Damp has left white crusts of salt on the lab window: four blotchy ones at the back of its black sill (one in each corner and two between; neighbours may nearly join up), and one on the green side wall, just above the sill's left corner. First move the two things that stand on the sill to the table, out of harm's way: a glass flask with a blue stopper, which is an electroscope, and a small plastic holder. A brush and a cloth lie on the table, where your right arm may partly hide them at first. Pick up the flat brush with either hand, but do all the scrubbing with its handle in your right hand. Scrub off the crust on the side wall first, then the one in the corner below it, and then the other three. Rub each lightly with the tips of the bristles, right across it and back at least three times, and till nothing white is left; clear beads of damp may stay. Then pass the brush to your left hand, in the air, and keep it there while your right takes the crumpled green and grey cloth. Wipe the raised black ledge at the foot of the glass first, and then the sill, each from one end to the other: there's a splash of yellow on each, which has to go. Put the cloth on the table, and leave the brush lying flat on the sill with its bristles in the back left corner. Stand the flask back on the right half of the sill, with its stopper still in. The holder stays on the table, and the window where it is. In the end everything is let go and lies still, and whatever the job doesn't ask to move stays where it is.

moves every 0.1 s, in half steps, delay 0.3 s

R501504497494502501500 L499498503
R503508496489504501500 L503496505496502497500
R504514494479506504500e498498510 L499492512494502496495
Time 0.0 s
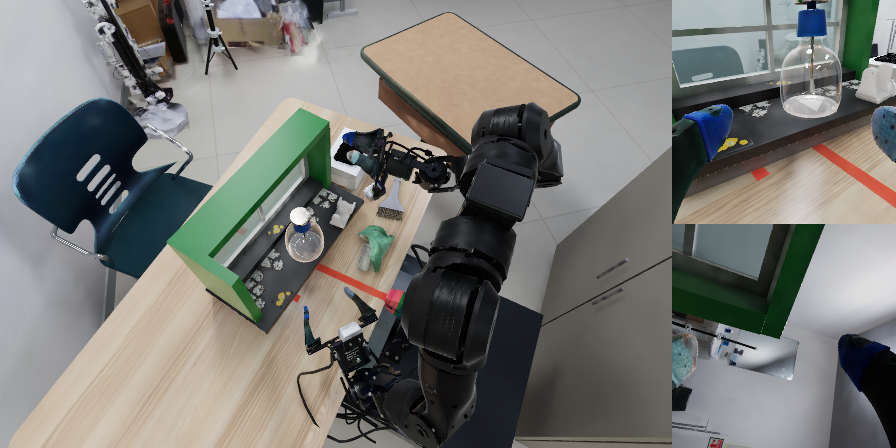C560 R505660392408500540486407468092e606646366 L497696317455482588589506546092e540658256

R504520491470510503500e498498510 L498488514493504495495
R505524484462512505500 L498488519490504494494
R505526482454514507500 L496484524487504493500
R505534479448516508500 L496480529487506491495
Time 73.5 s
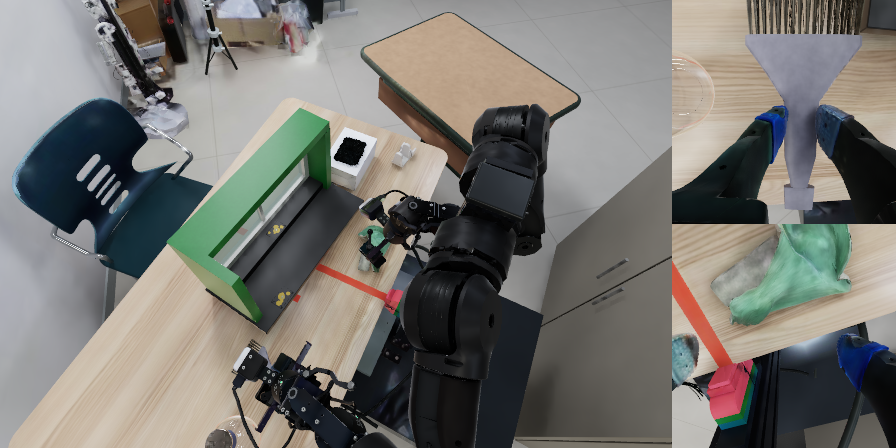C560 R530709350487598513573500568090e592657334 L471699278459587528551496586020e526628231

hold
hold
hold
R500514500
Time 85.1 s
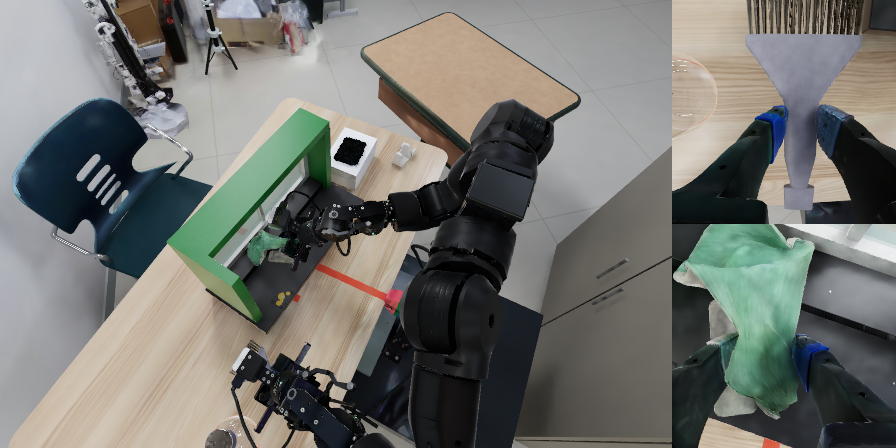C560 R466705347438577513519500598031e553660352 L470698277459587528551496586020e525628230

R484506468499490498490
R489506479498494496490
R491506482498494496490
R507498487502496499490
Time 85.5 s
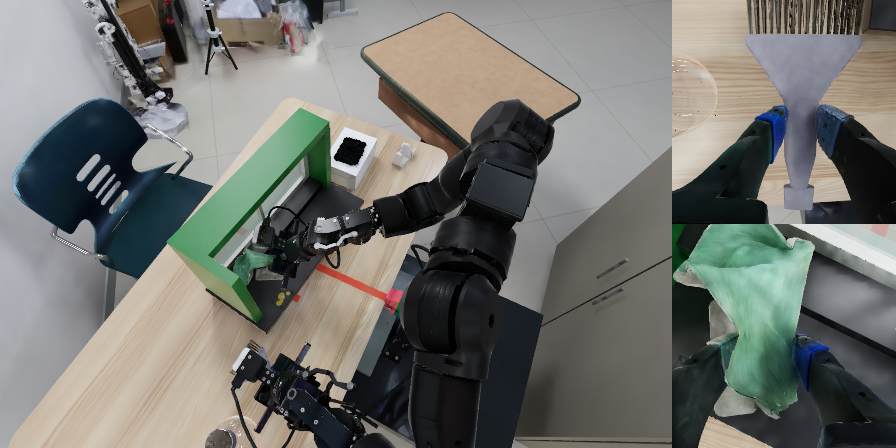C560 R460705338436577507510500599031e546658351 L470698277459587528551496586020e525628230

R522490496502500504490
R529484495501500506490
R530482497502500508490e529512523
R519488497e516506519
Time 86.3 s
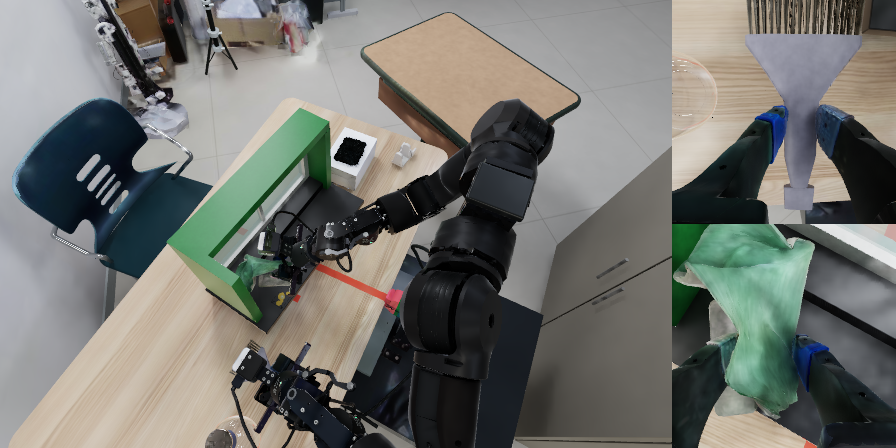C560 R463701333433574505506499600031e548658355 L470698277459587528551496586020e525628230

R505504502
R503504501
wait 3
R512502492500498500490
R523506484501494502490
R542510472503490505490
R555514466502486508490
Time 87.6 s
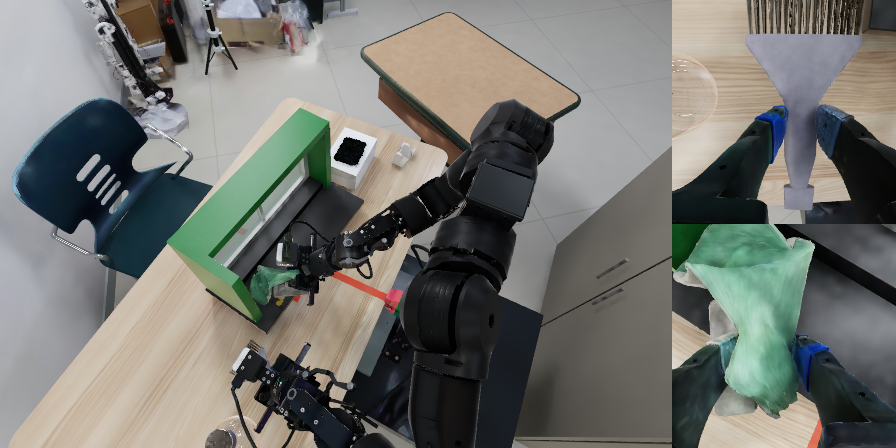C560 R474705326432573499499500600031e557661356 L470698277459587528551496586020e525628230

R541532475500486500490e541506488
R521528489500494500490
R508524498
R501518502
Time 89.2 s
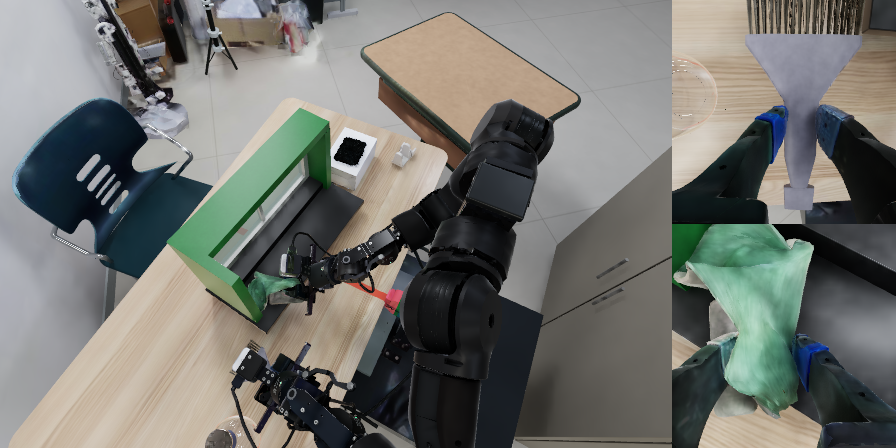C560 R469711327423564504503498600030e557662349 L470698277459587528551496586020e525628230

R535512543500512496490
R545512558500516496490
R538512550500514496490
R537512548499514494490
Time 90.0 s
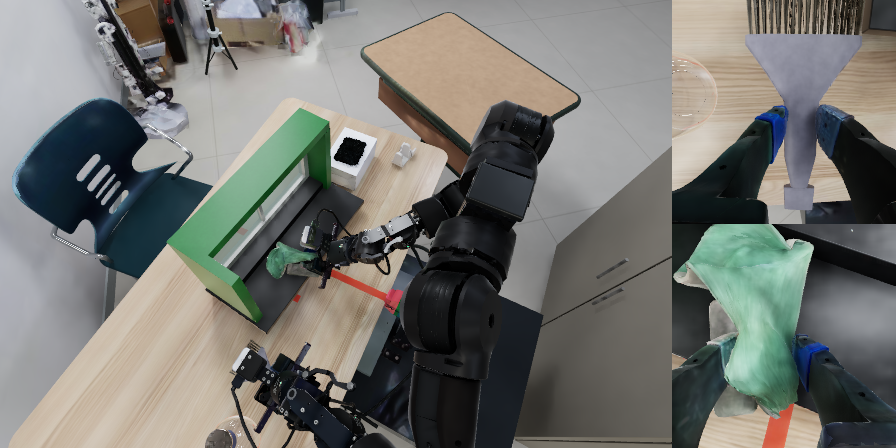C560 R481711347425563519522498597030e570663356 L470698277459587528551496586020e525628230

R537512542499514494490
R538512546500516496490
R547510555500518496490
R538512546502514495490e528496484
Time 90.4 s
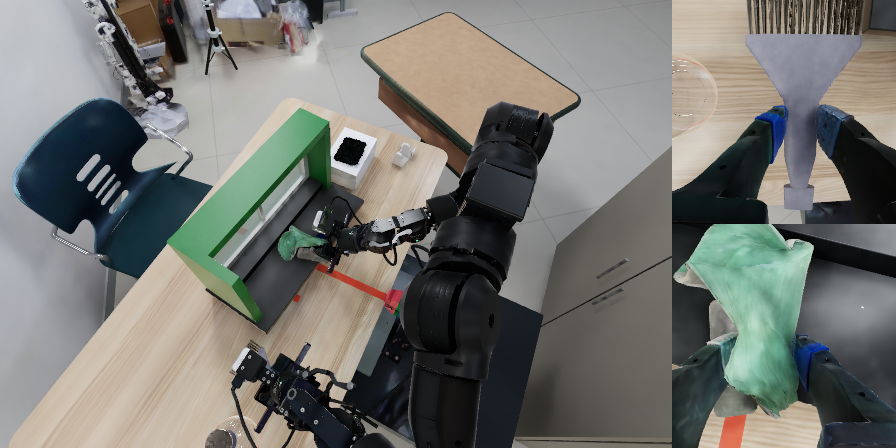C560 R486711356427563526531498595030e577662355 L470698277459587528551496586020e525628230

R537512544499514494490e526496476
R547512550497520495490
R539512539499514494490
R545512536499514494490
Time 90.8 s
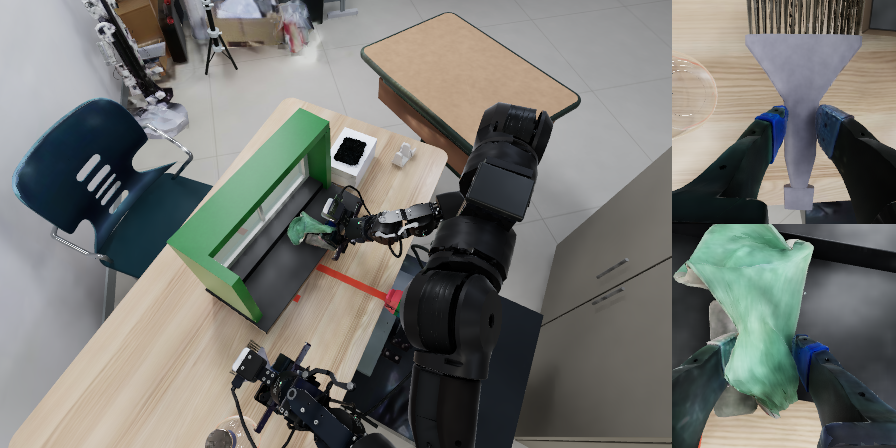C560 R492711365430563532540498592030e582661355 L470698277459587528551496586020e525628230

R558510545497520495490
R547510537500516496490e525494479
R545510536500512496490e525492479
R554510542498512496490
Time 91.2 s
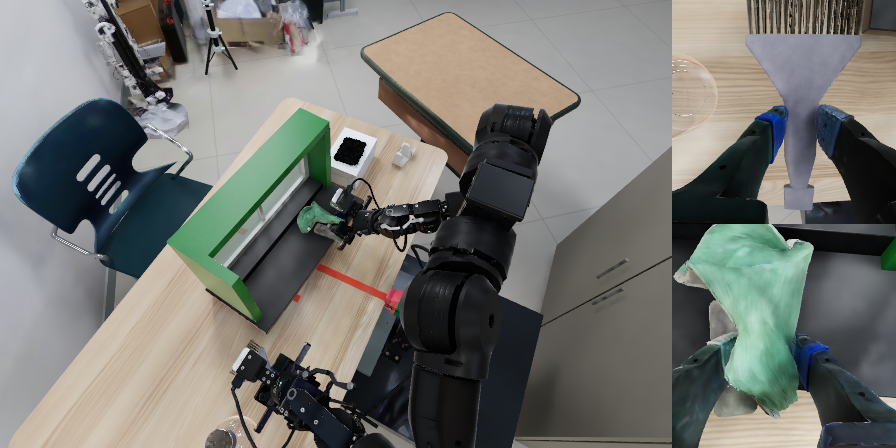C560 R498711372433564539549498587030e586661353 L470698277459587528551496586020e525628230

R545510536498510496490
R539510539500504496490
R538508541
R538508541499504494490e518492505
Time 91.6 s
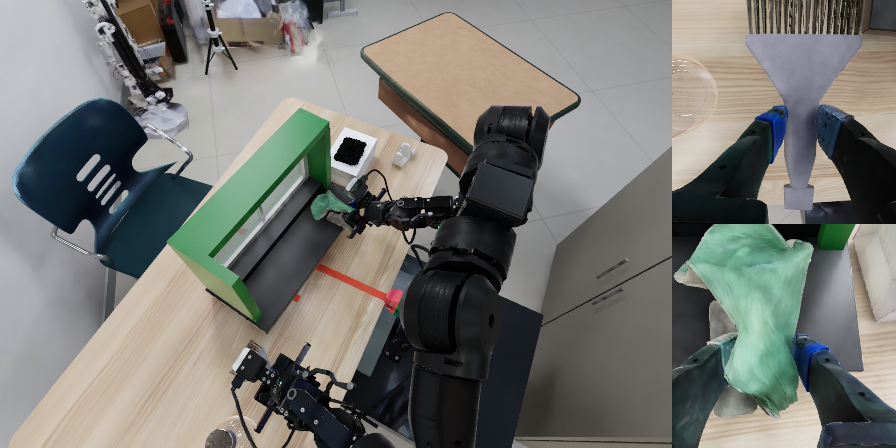C560 R507711382437563545557498582030e592658352 L470698277459587528551496586020e525628230

R529510528497502495490e511494499
R526508525
R525496514
R524482504
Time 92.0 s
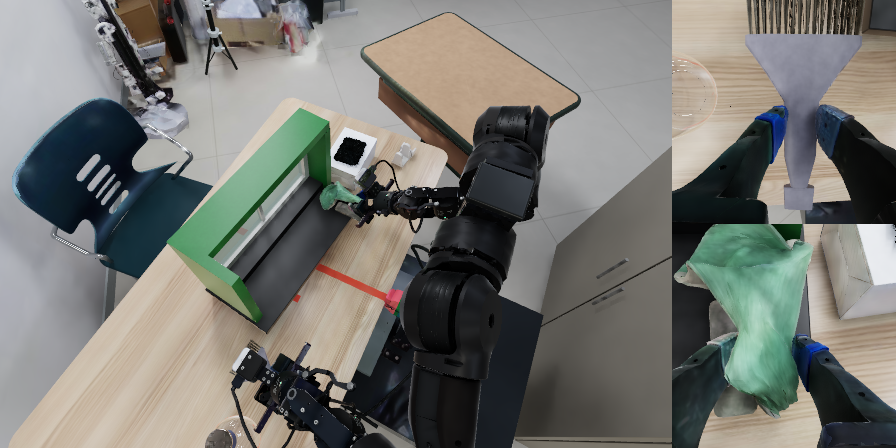C560 R511711388437564544556498583030e595657354 L470698277459587528551496586020e525628230

R517472494
R510464497
R507478501
R502492504
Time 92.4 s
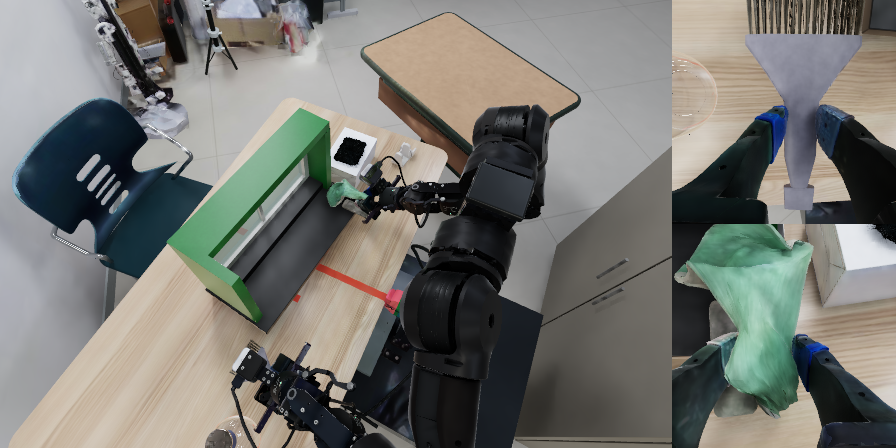C560 R516710389439566544557497582030e598655354 L470698277459587528551496586020e525628230

hold
R500498504
R500498504
hold
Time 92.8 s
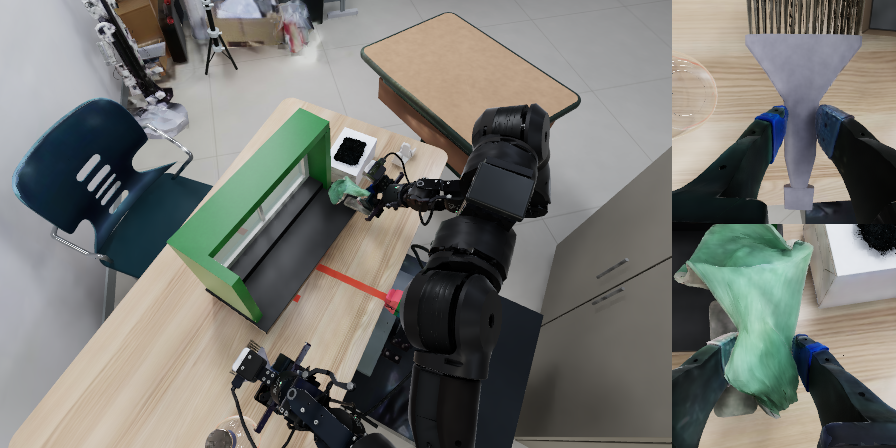C560 R517707389439566544557498582030e601654354 L470698277459587528551496586020e525628230

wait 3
R512500501502502499490 L507500510500498500490
R525500501 L513502518
R553502503500506500490 L528502542498496501490
R571502507500510500490 L537502557498494501490
R588508506498512496490 L547498586503496501490
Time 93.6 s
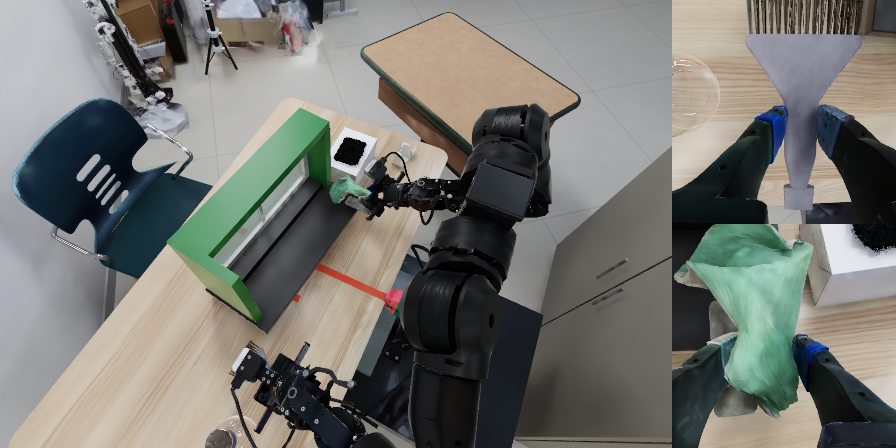C560 R520707389440566545558496582030e603652353 L471698278458587527550498587020e526629231

R594508505499512498490 L551498593504492503490
R588524501499512498490 L550496605506492504490
R579538497498514496490 L545496605506494504490
R559554493496512497490 L532498605506496504490e514582569
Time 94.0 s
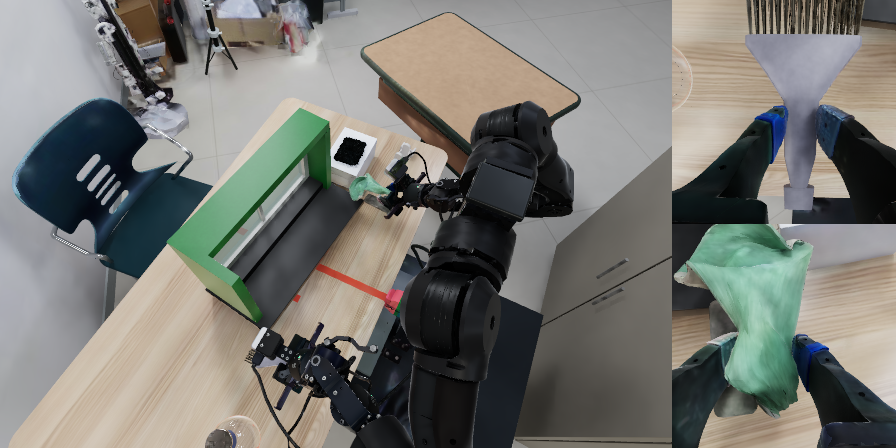C560 R533707391444566549563496577030e609647350 L478700287456588520545503589020e527635234

R545560491496510497490 L520502604505498502490e526584583
R528556493496508497490 L500508594509496500490
R510546497 L484514584508496498490
R501534497 L458514568
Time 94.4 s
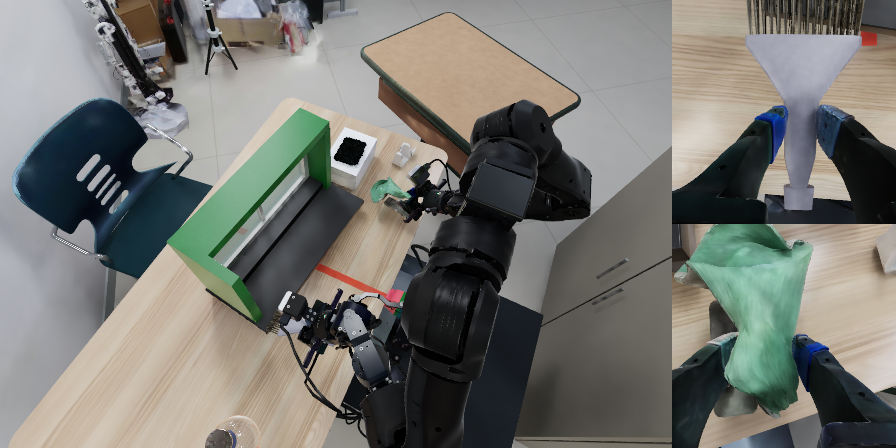C560 R548716392449567554569495572030e612643346 L486701306453587516542505591020e528649245

R500526496 L444512563e493536575
R497516495 L438512551e498530572
R497508495 L443512542507496501490
R497504495501502502540 L452514533
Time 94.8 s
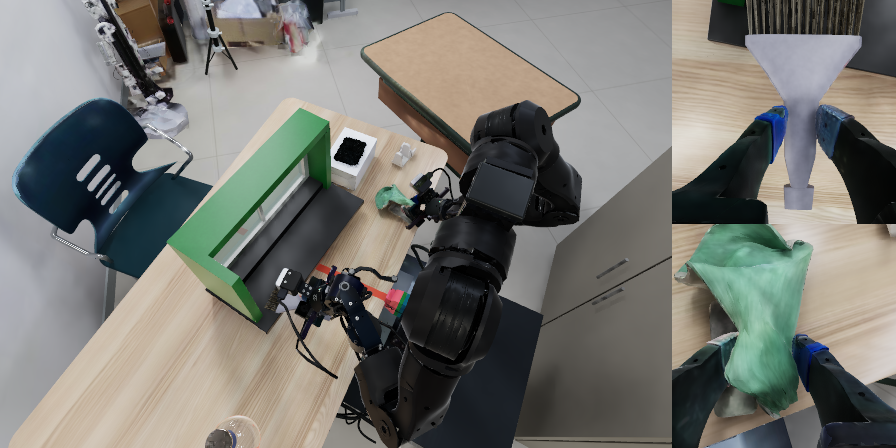C560 R550723392450567554570495571030e610646346 L482705317454587517541504591020e527658257

R497502495501500502540 L457512526
R497502495498500501535 L470512517e501510538
R498502496498500501515 L479512511e509508531
R503494492 L493512508
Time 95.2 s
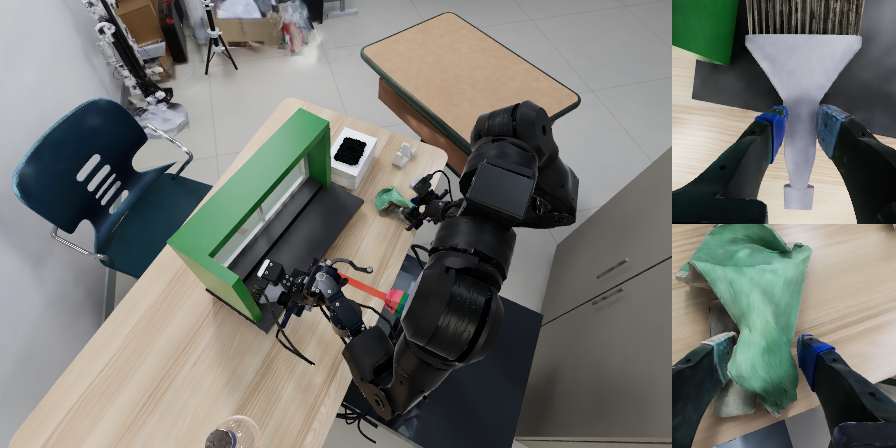C560 R550724392450567555571495570047e609647345 L472708323454587518540503591020e525661267

R507488487 L502512508
R521474474 L501506506
R530464465 L501504506
R532458462 L501500506
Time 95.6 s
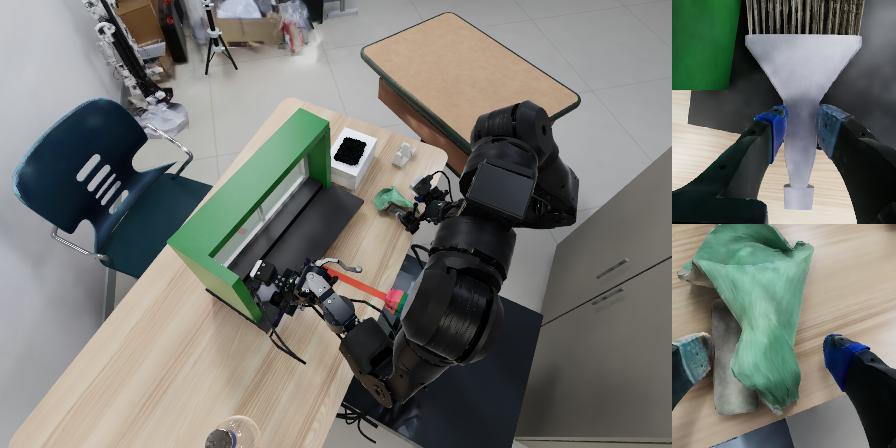C560 R550723391450567555571496571072e609646345 L469711324454587518540502592020e525662271

R531458464 L501500506
R522468473 L501500506e509504513
R518478482 L501500506e509504513
R507488492 L504500504
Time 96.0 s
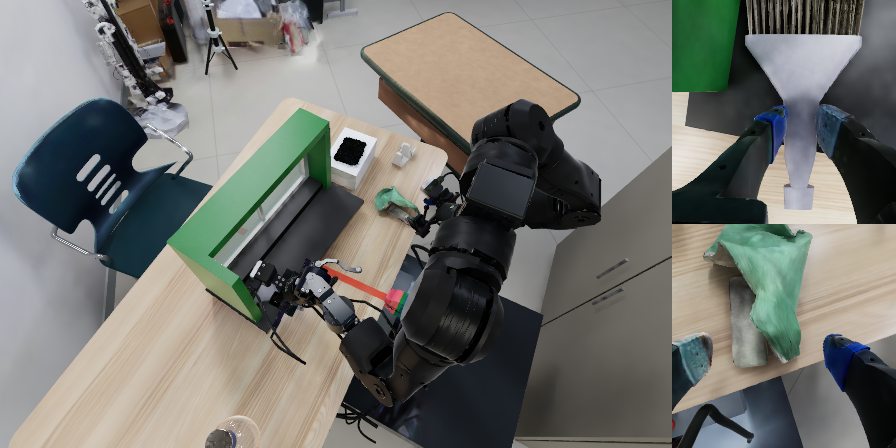C560 R555717384449567554571497571072e614639341 L469712324453586518540502592020e525662271

R504496498
hold
hold
hold
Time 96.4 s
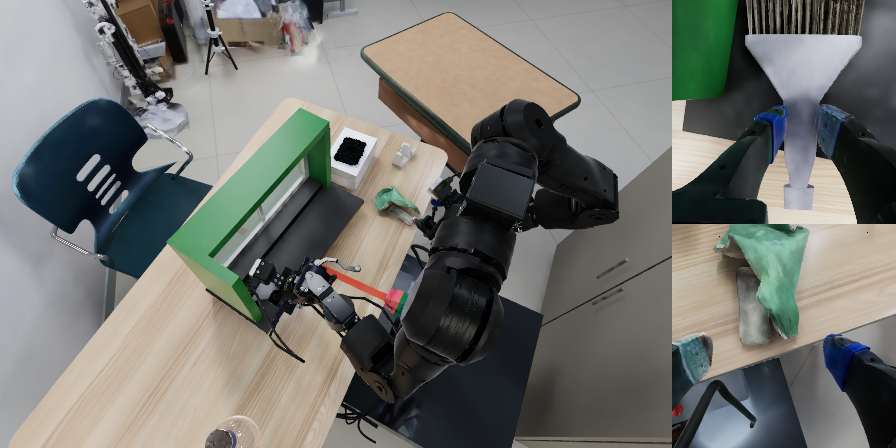C560 R558713381449568554571497571072e617635339 L468711325453586519540501592020e526663272

hold
hold
hold
hold
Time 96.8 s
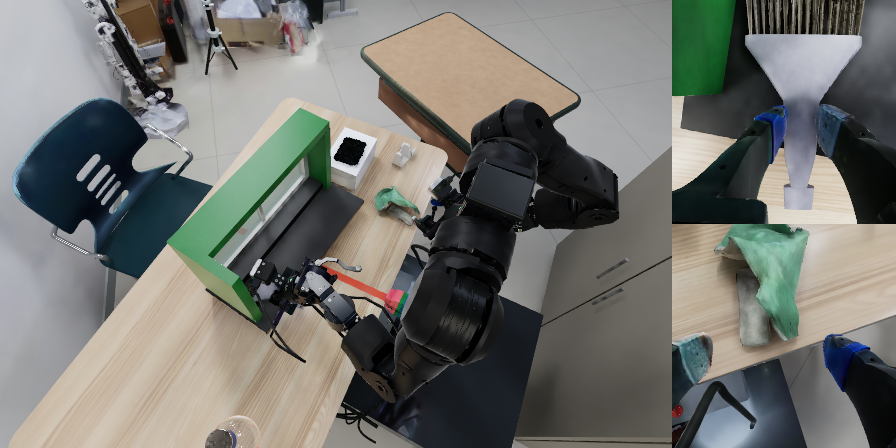C560 R558713381449567554571497571072e617635339 L468711325453586519540501592020e526663273

L498500501500500500522
L498500501500500500522
L498498501500500500516
hold
hold
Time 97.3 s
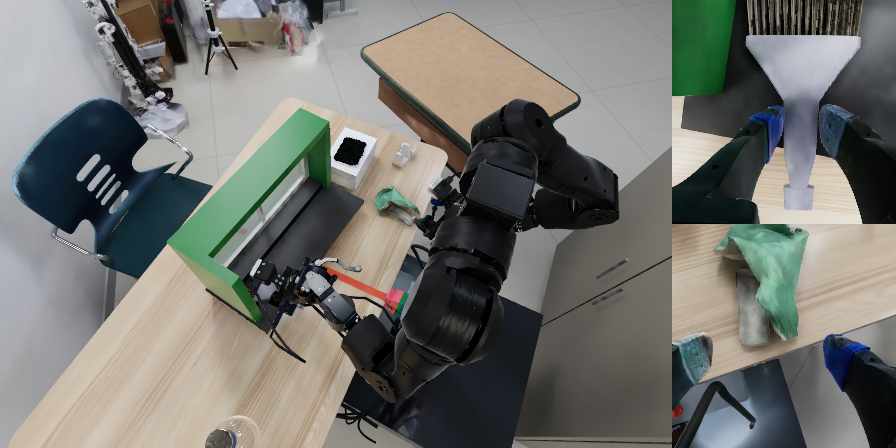C560 R558713381449567554571497571072e617635339 L468711325453586519540501592038e526663273

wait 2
L505494497
L509486496
L513472485500498504500
L518466473501494506500
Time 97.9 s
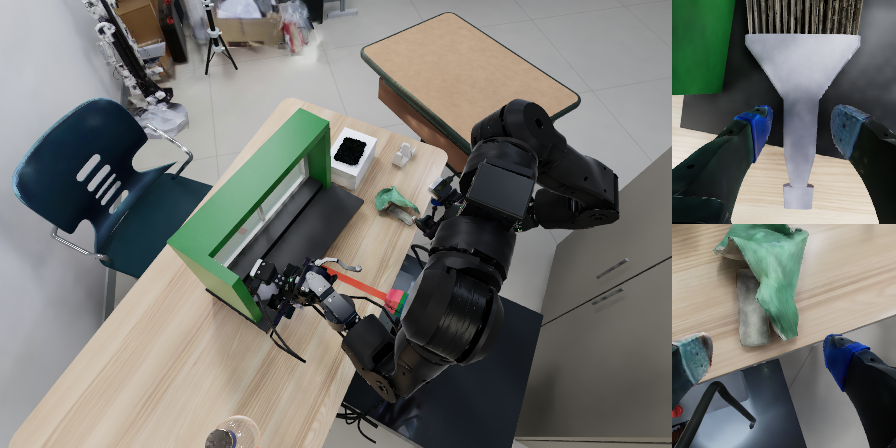C560 R558713381449567554571497571072e617635339 L469711325454587519540501592040e527663272

L521464447502486513500
L521464429502480517500e573492462
L518474406504478522508e595484457
L517484395509474527508
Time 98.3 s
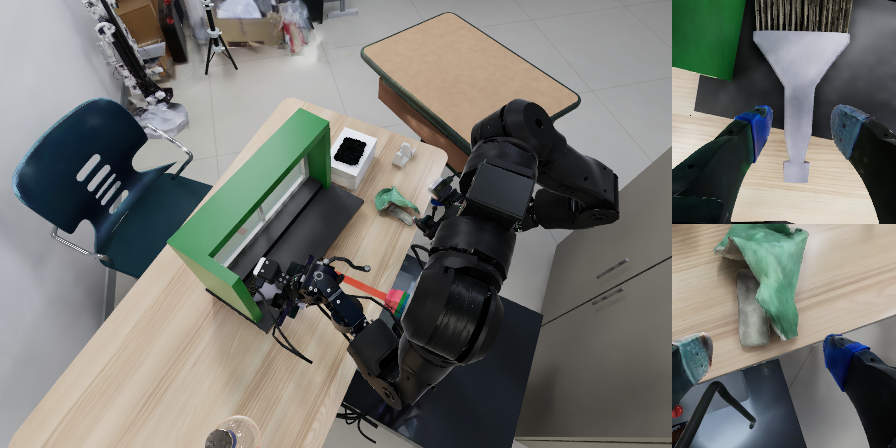C560 R558713381449567554571497571072e617635339 L471705322450584519537501593040e531662269

L517496382508480525511
L512498376505488524508
L499496367502494526511
L495496369503502523508
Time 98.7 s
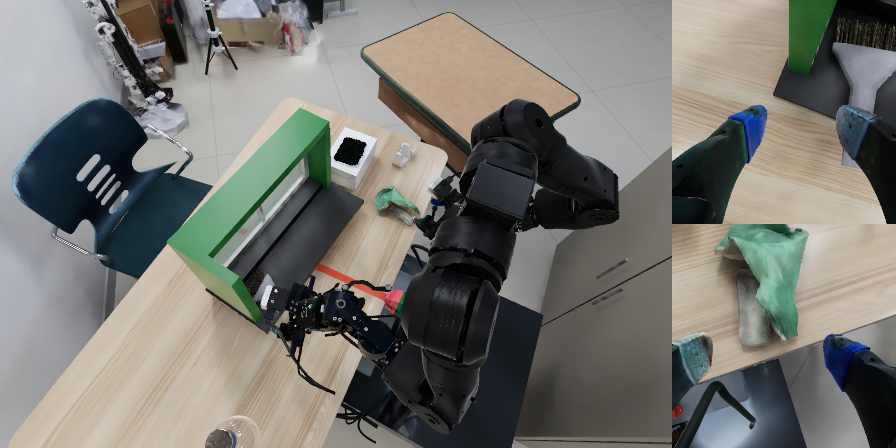C560 R558713381449567554571497571072e617635339 L471697303429569515520500598050e547658259

L491500366500504522511
L489498365498504523508
L487496370501504524509
L483494372501502524506
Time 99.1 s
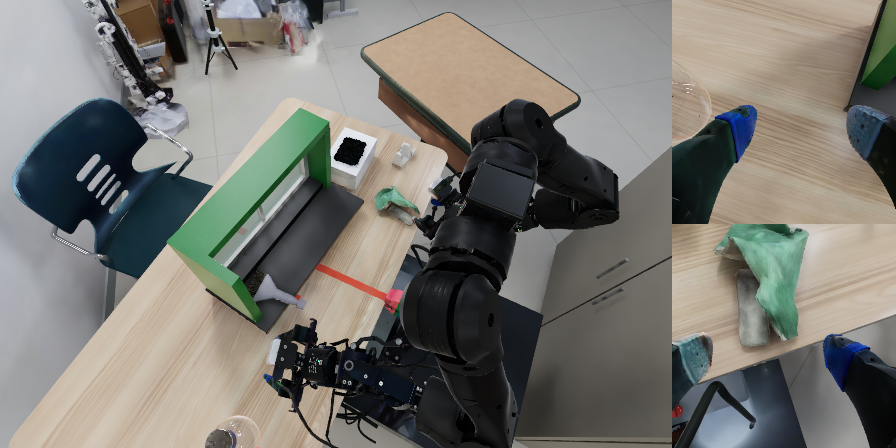C560 R558713381449567554571497571072e617635339 L468695282417553518520498598062e555650250

L483494390501502520500
L483494408500502518500
L484494436500502513500
L486494458498500510500
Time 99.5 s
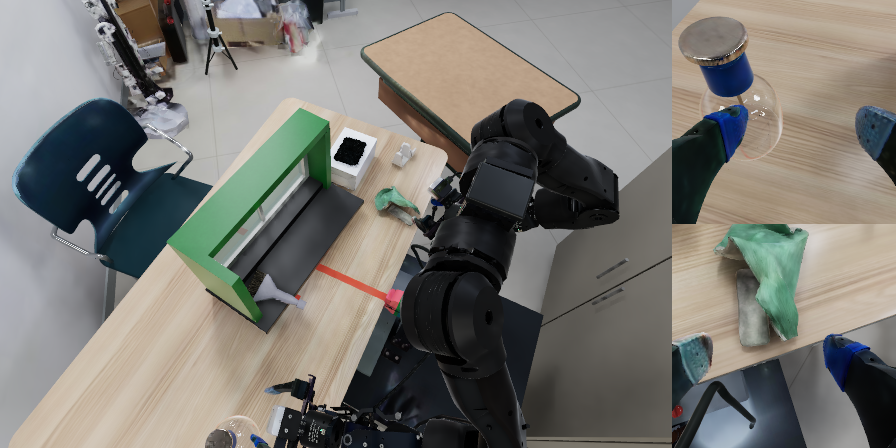C560 R558713381449567554571497571072e617635339 L465694259410536523524499597072e555644244

L489492483
L492494493
L493494499
L496496500
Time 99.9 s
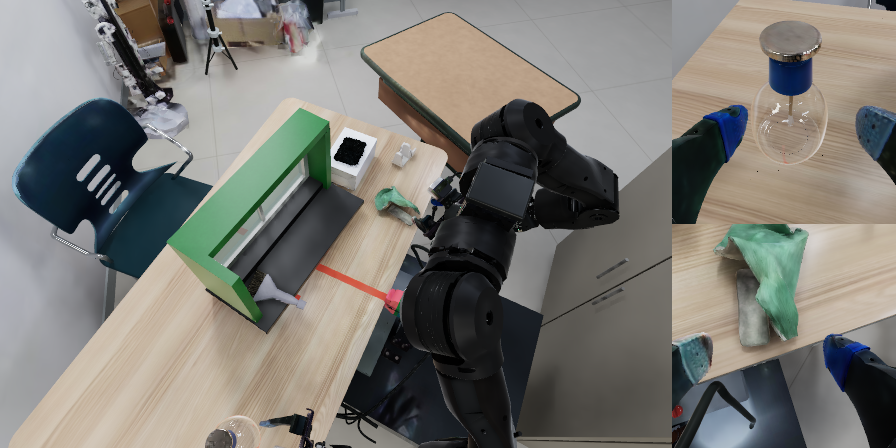C560 R558713381449567554571497571072e617635339 L464693247407529523525501597072e551644241

L496496500
L496498500
L497498499
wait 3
L488504504
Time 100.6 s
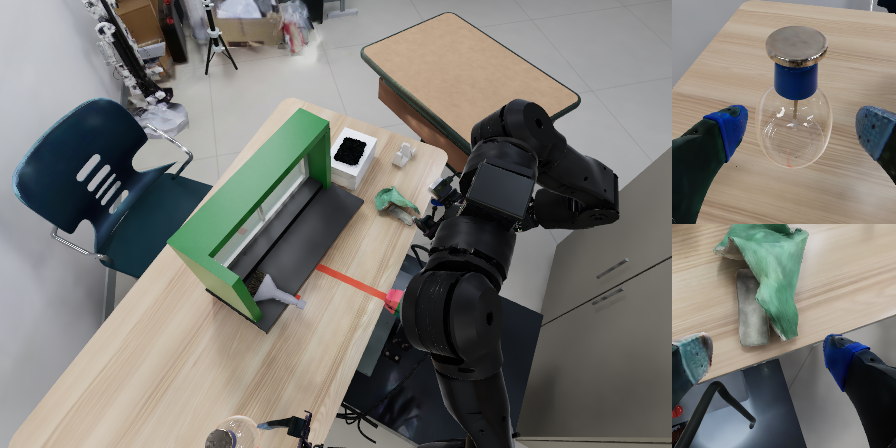C560 R558713381449567554571497571072e617635339 L463693246407528523525501597072e549644241

L476508505
L456514511
L443520515
L443514515
L451508513
L467506510
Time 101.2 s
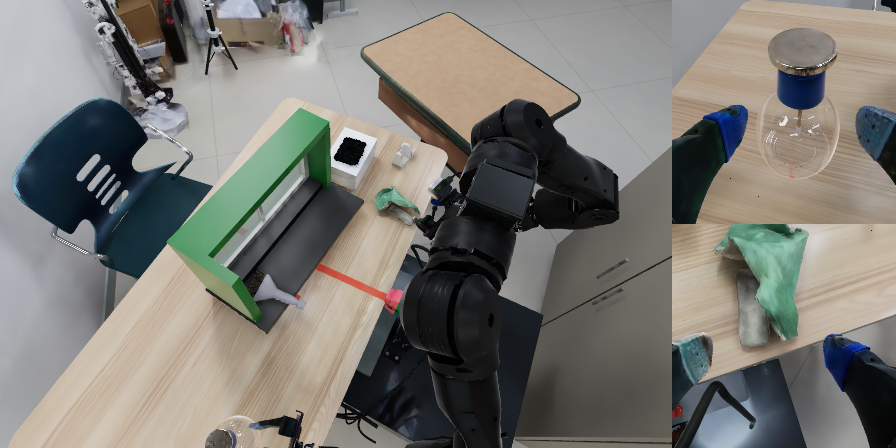C560 R558713381449567554571497571072e617635339 L458695247407529523524502597072e546646242

L478504509
L489500505502500499460
L497502504501500497460
L499500503500500500462
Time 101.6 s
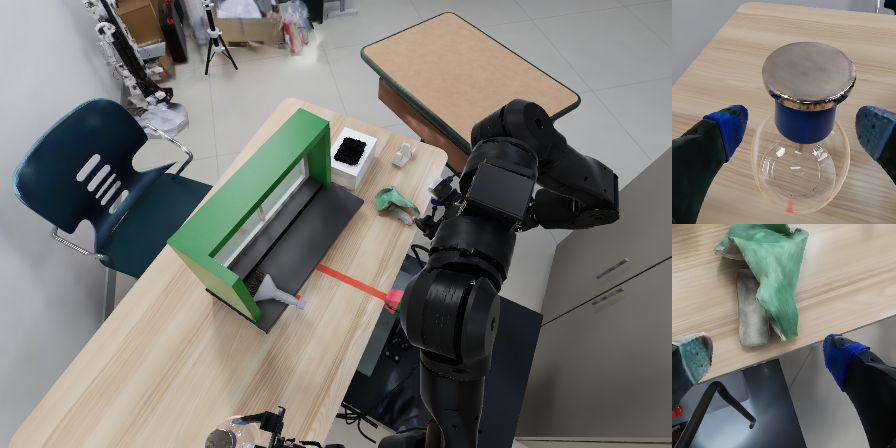C560 R558713381449567554571497571072e617635339 L450697249407528523524501597072e538650244

L501500502500500500480
L501500502500500500480
L500500500500500500480
L499490503
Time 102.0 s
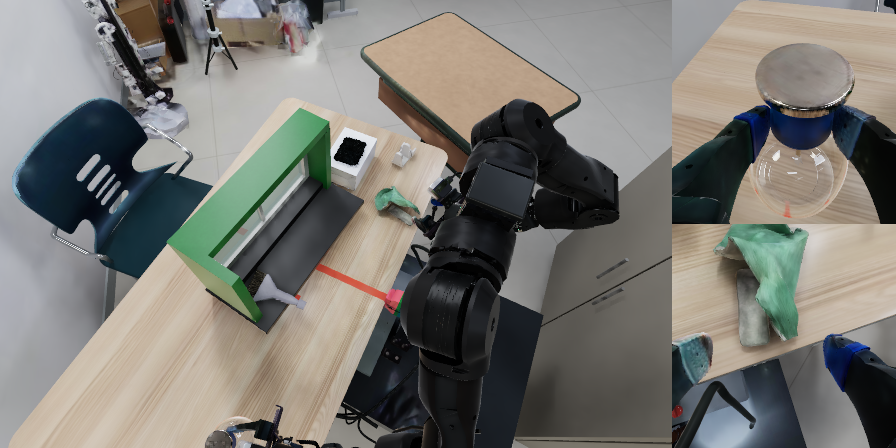C560 R558713381449567554571497571072e617635339 L449698249407529523525501597041e538650245

L500482500
L500466500
L499452494
L498454496
L500466496
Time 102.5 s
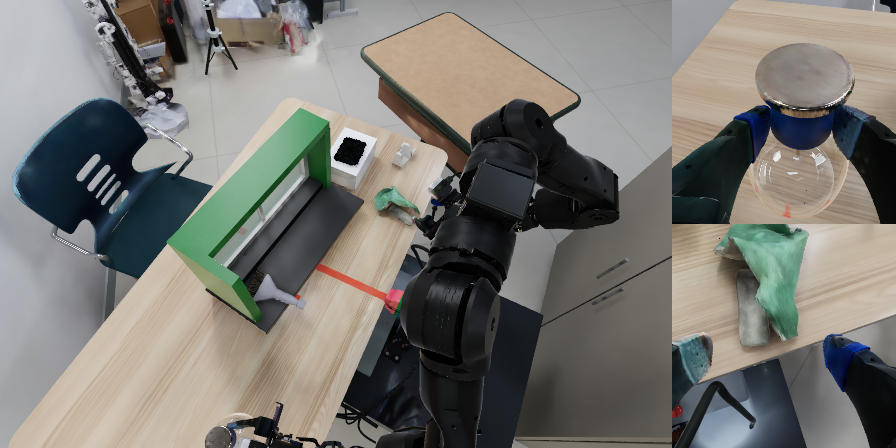C560 R558713381449567554571497571072e617635339 L450696251408530524526501597041e539649244

L500482496
L498488496
L497492495
L497492495
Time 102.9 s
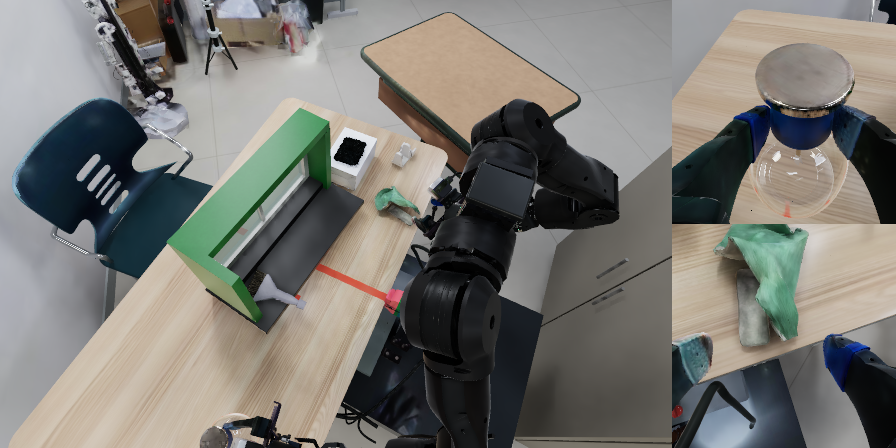C560 R558713381449567554571497571072e617635339 L450690250408530524526501597041e542647242

L497492495
L497492495
L496494497
L497496499
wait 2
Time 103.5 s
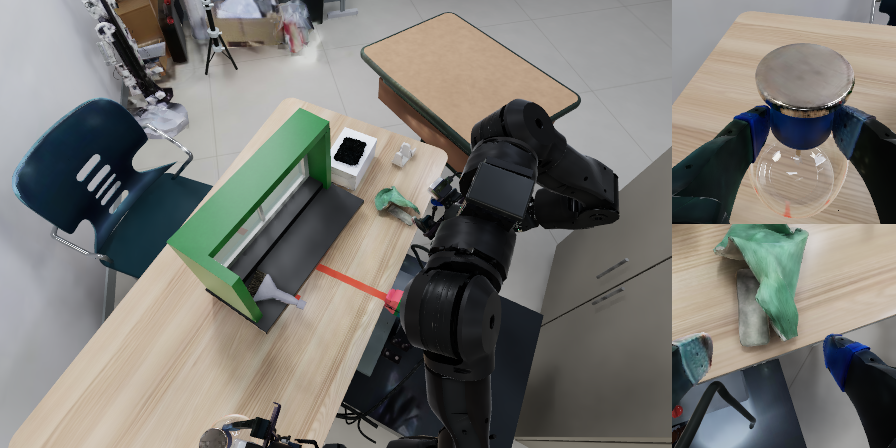C560 R558713381449567554571497571072e617635339 L450689250407529524525501597041e542647241

L505496511500502500490
L510492524500506500490
L520488550502514499490
L531486567501520497490
L543480590499526498490
L552480604499530498490
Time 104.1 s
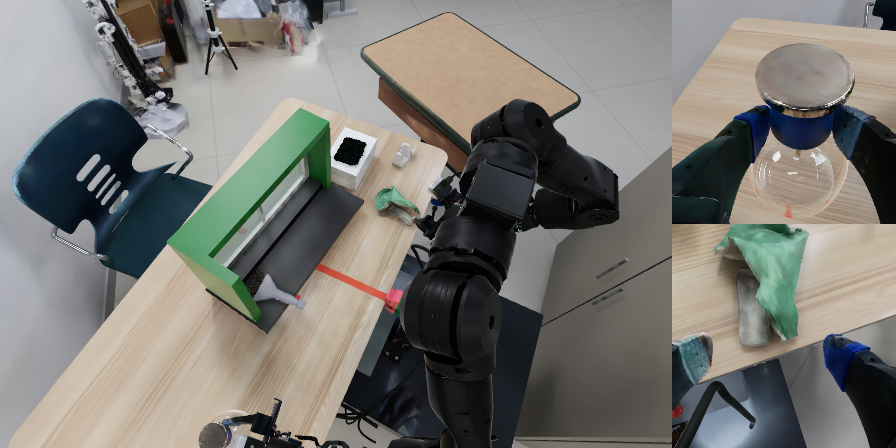C560 R558713381449567554571497571072e617635339 L450687253408528527529502596041e543646241

L559480614501534497490
L563484614500532496490
L565486613500530496490
L569488613501530497490
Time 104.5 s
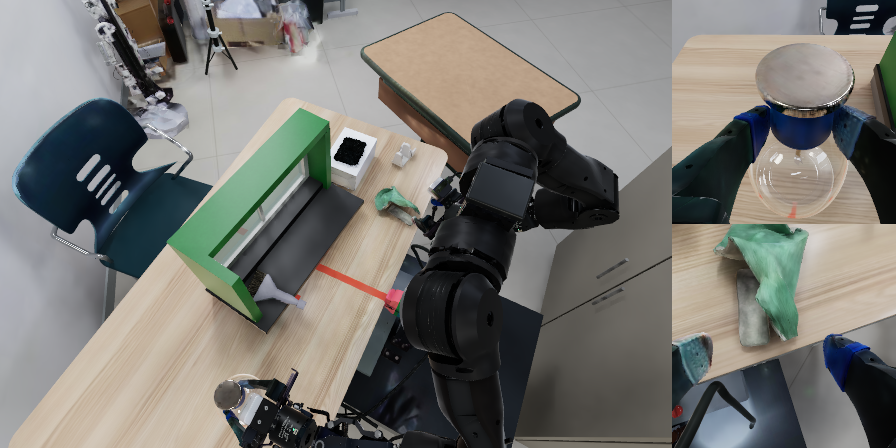C560 R558713381449567554571497571072e617635339 L458680273415527546548502587041e548643240

L571492612501530497490
L571494612501530497490
L565494613502528499490
L559494614502528499490
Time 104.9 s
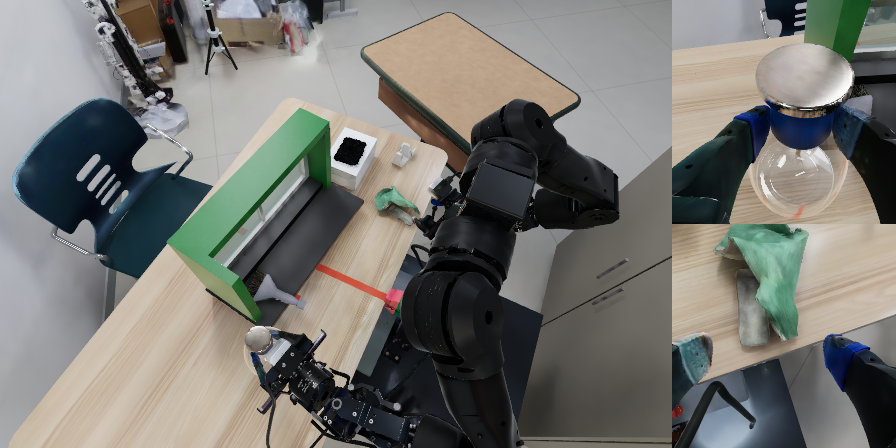C560 R558713381449567554571497571072e617635339 L471677295427529563566503575041e551642240

L550490618503530501490e475534521
L542490620505530502490
L535490624505532502490
L528490624504530503490
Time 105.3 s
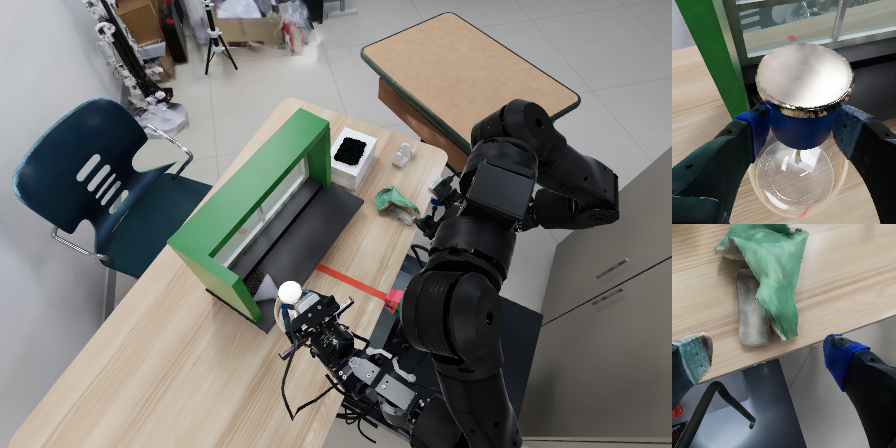C560 R558713381449567554571497571072e617635339 L482678313440531574578502562041e550645242

L522492621504528504490
L518490618506528504490
L510494611505524502490
L506492606505520502490
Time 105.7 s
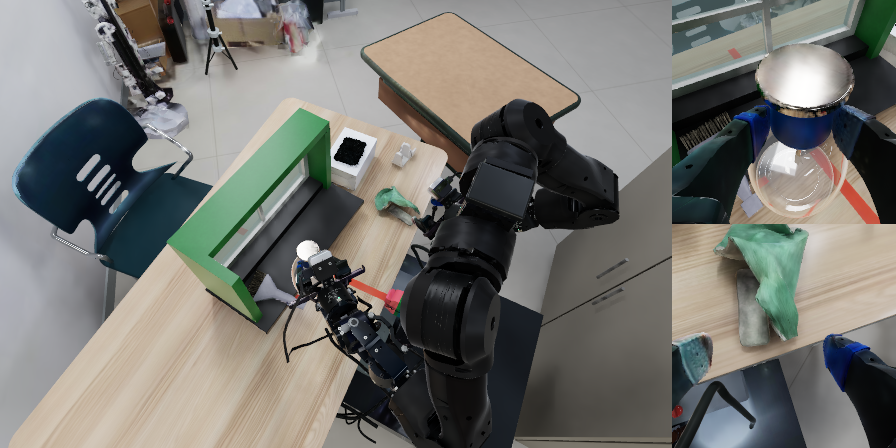C560 R558713381449567554571497571072e617635339 L490679335457532585590502544041e543653250

L503494601504518503490
L501496597504518503490
L501500582504516503490
L502502571504512503490
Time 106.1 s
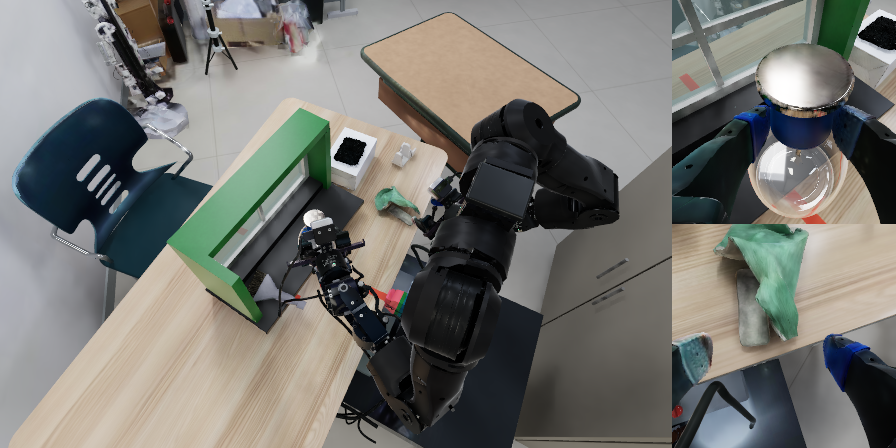C560 R558713381449567554571497571072e617635339 L492680354471531591595501530041e535661263

L502504553504508503490
L504506540504506503490
L506506526e479498512
L508504516e482498504
